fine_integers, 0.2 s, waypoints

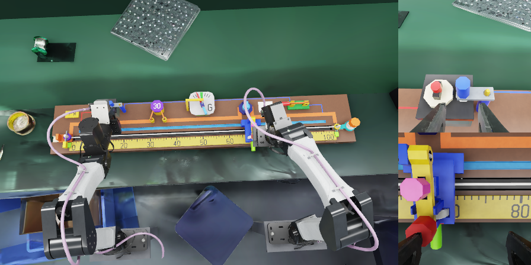R 330 -222 119, 28 0 -96, 0 -100 0, 69. L 443 327 135, 88 -1 -48, -1 -100 0, 25. Camera 81 24 1084, 27 -1 -96, -5 -100 0
32960,-22211,11860,-31085,18,-4382,6934,44266,32705,13537,26992,-61,15987,2501

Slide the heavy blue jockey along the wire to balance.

34708,-19972,14142,-31167,-100,-4667,6976,44269,32673,13517,27053,-77,15829,2570
